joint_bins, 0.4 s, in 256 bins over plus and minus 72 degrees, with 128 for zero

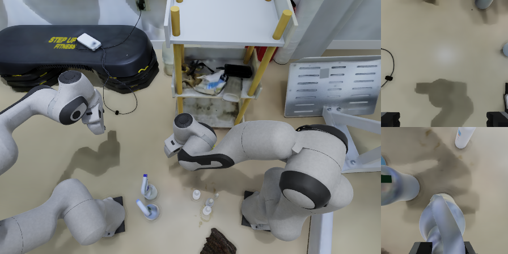R joints 10 -5 -34 -146 -5 142 -110, 281 -18 209, 0 -1 -100, -50 87 -1, 17. L joints 28 -40 43 -147 28 112 96, 381 350 342, 0 0 -100, -98 -21 0, 78. Camera -85 -22 1148, 45 -3 -89, -4 -100 1

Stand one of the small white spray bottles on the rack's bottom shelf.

128 128 128 128 129 128 127 152 128 128 128 128 128 128 128 255
